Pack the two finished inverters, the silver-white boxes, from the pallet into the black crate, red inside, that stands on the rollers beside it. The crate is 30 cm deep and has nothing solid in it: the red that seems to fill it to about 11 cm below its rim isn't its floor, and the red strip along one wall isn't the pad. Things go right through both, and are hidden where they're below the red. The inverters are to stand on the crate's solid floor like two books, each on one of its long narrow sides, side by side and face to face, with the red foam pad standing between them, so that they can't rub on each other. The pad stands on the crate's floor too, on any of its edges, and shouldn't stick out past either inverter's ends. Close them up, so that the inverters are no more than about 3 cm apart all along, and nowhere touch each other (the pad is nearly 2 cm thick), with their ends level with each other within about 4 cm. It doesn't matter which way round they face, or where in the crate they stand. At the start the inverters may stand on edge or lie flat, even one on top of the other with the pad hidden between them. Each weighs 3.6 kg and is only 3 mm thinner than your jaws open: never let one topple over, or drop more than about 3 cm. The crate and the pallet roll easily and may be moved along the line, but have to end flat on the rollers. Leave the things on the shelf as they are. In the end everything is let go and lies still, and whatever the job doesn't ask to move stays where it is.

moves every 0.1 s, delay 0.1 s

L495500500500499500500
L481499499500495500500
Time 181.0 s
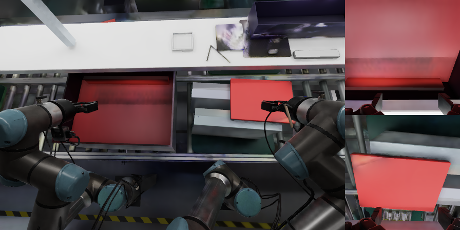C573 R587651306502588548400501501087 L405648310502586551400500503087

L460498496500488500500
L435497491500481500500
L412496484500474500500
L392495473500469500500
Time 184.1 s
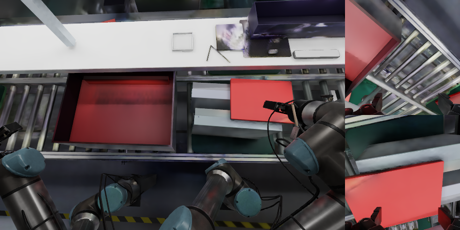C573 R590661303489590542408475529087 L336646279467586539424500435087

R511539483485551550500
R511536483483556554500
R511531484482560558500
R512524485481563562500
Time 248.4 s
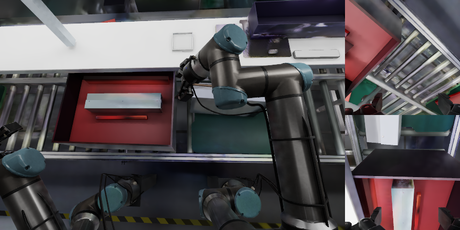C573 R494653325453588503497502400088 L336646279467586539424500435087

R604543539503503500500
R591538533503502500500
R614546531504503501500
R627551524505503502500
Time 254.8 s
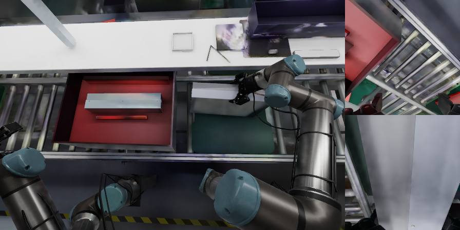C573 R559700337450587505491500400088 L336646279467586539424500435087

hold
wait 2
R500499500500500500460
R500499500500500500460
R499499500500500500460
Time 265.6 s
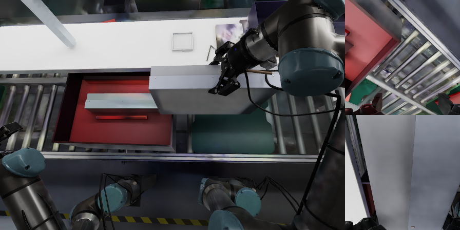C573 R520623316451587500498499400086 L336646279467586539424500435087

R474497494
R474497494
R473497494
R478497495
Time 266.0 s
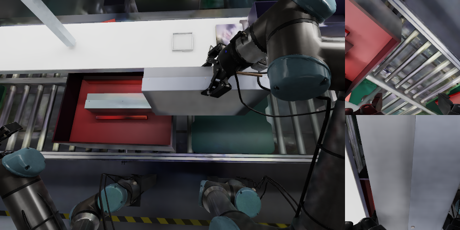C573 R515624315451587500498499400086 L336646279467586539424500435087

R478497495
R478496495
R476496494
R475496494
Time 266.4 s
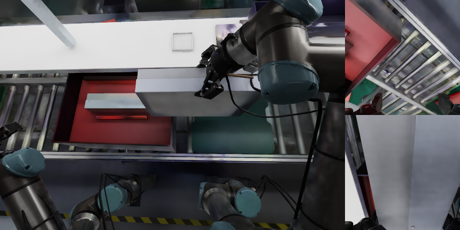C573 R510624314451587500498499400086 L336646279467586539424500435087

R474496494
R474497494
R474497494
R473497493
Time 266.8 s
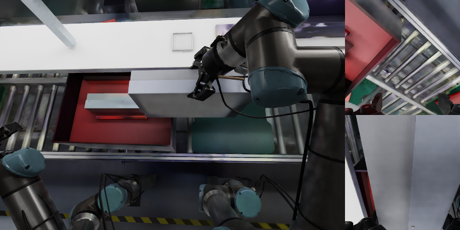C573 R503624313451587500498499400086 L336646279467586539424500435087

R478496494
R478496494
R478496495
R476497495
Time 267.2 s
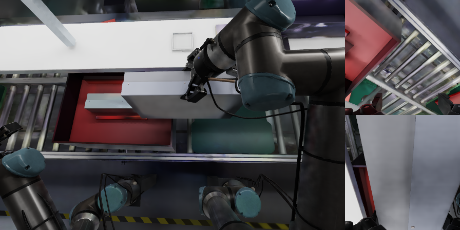C573 R498623311451587500498499400086 L336646279467586539424500435087

R475497495
R474497495
R474497494
R474497494
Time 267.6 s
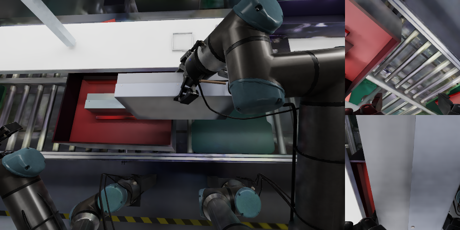C573 R493623310451587500498499400086 L336646279467586539424500435087

R474498494
R479498495
R479498496
R479497496
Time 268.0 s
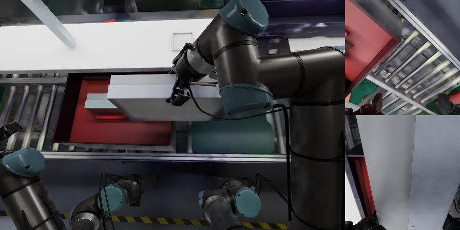C573 R487623309451587500498499400086 L336646279467586539424500435087

R477497495
R475497495
R474497494
R474496494
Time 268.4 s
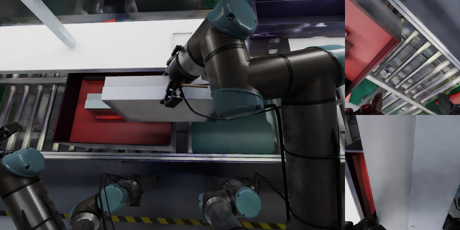C573 R482624308451587500498499400086 L336646279467586539424500435087

R474496494
R474496495
R479495496
R479495496
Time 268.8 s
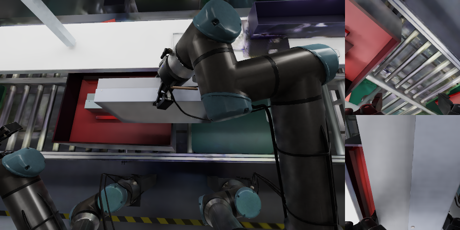C573 R477624307451587500498498400086 L336646279467586539424500435087

R478495496
R477495495
R475495495
R475495494
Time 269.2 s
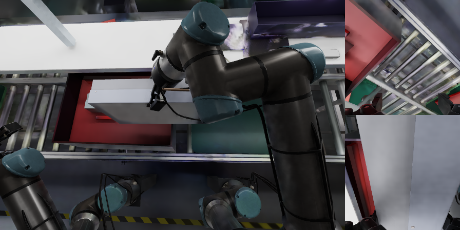C573 R472624306451587500498498400086 L336646279467586539424500435087

R474495494
R474495494
R474495494
R478495495
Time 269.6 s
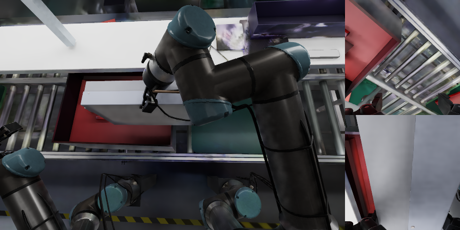C573 R466624305451587500498498400086 L336646279467586539424500435087

R479495495
R478495496
R477494495
R475494495
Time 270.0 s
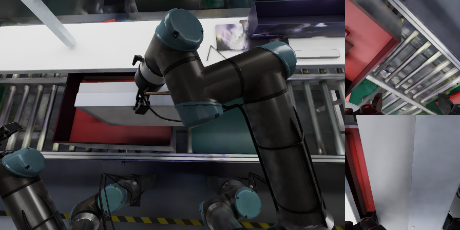C573 R461624303451587500498498400086 L336646279467586539424500435087

R475494495
R474494494
R474495494
R474495494
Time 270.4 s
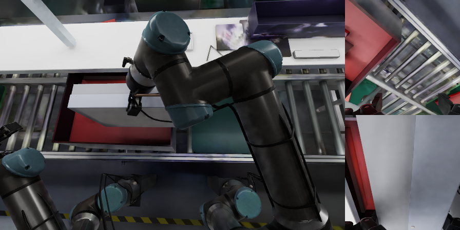C573 R456624302451587500498498400086 L336646279467586539424500435087

R479494495
R479494495
R478494495
R477494495
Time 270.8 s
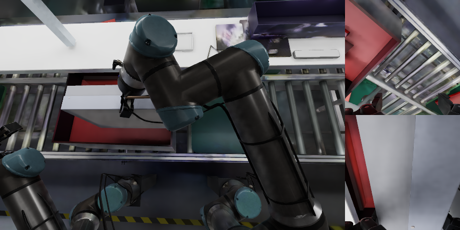C573 R450624301451587500498498400086 L336646279467586539424500435087

R475494495
R475494494
R474494494
R474494494
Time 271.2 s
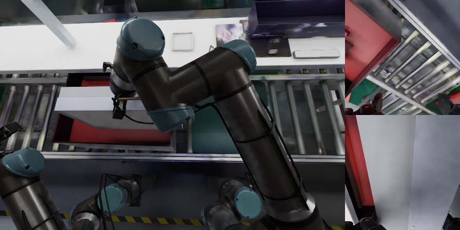C573 R444624300452587500498498400086 L336646279467586539424500435087

R474494494
R479494495
R479494495
R478494495
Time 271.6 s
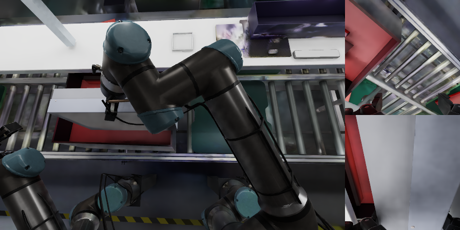C573 R439624299452587500498498400086 L336646279467586539424500435087

R477494495
R475494494
R475494494
R474494494
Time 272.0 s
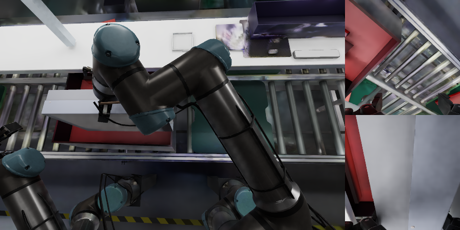C573 R434625298452588500498498400086 L336646279467586539424500435087

R474494494
R474493494
R479493495
R481498495
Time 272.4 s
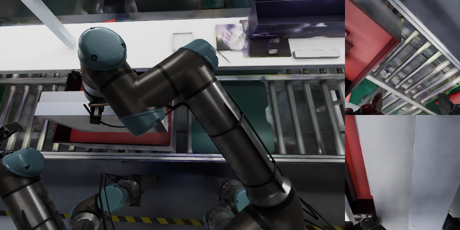C573 R428625297452588500498498400086 L336646279467586539424500435087

R483503496
R484508496
R484511496
R484514496
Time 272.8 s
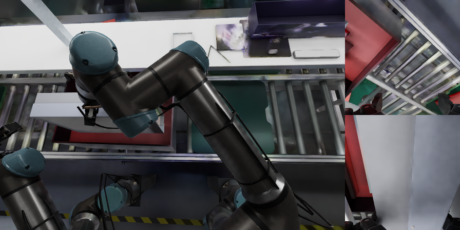C573 R424627296451587500498499400086 L336646279467586539424500435087

R484514496
R484515496
R486512496
R490513497
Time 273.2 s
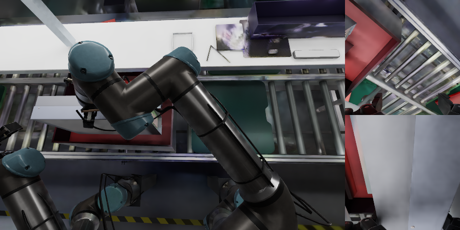C573 R421631295452587500498499400086 L336646279467586539424500435087

R493515498
R496517499
R498518499
R499517499
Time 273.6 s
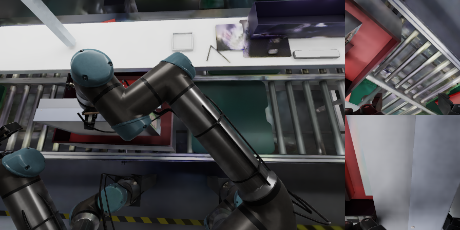C573 R419636295452588500498499400086 L336646279467586539424500435087

R499516498
R499517498
R499517498
R499513498
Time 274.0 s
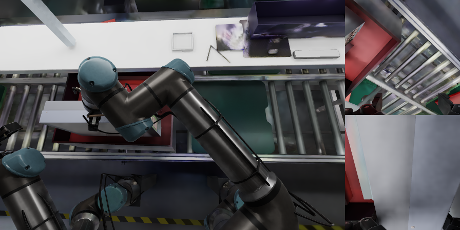C573 R419643295452588500498498400086 L336646279467586539424500435087

R499512498
R499513498
R499514498
R500516499
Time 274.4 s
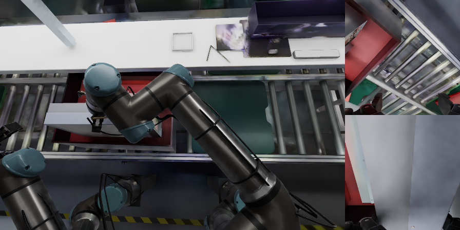C573 R419647295452588500498498400086 L336646279467586539424500435087

R500516499
R500517499
R499517499
R499517499
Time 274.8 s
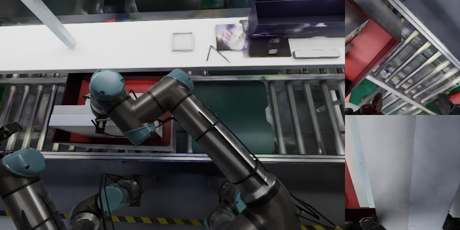C573 R419654295452588500498498400086 L336646279467586539424500435087

R499512499
R499512499
R499512499
R499514499
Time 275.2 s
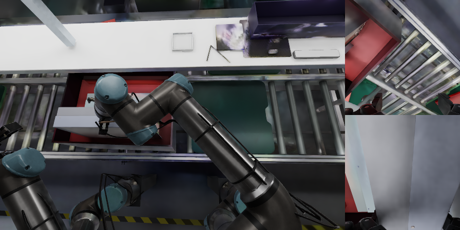C573 R419658295452588500498498400086 L336646279467586539424500435087

R499516499
R499516499
R499517499
R499517499
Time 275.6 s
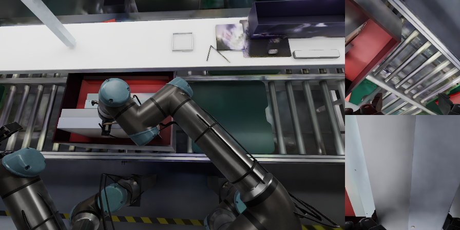C573 R419664295452588500498498400086 L336646279467586539424500435087

R499517499
R499513499
R499513500
R499514500
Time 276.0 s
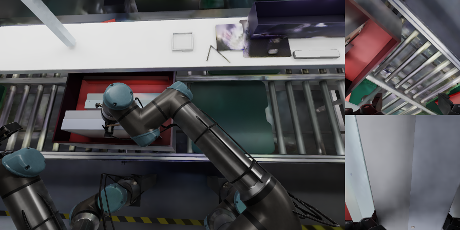C573 R419669295452588500498499400086 L336646279467586539424500435087

R499516500
R499518500
R498519500
R498519500
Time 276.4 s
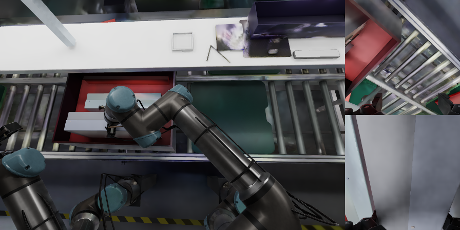C573 R419674295452587500498499400086 L336646279467586539424500435087

R498519500
R498520500
R498515500
R498515501
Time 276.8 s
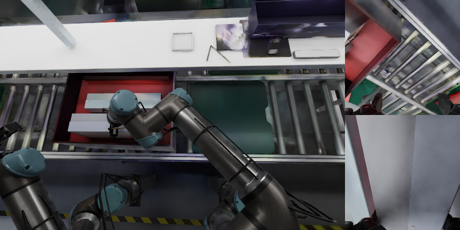C573 R419680295452587500498499400086 L336646279467586539424500435087

R498515501
R498517502
R498518502
R498519502
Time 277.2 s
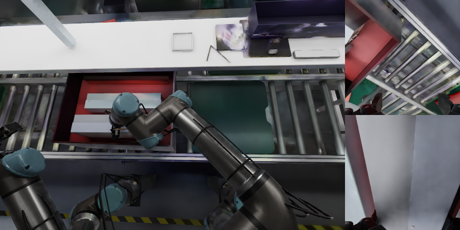C573 R419685295452587500498499400086 L336646279467586539424500435087

R499520503
R499520503
R499520503
R498515502
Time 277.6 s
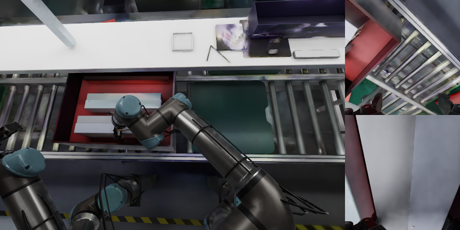C573 R419690295452588500498499400086 L336646279467586539424500435087

R498513505
R498512507
R498511509
R498510509
